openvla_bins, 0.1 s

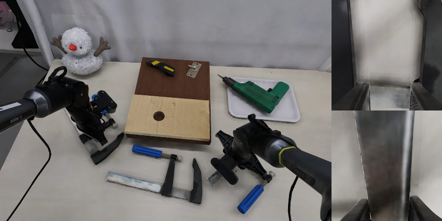R 217 150 640, 14 43 89, -64 -65 41, 25. L -223 75 653, -1 55 84, 66 63 -40, 29. Camera 664, 0 -53 -85

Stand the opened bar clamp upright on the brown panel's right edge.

128 128 128 128 128 128 0 128 128 128 128 128 128 72
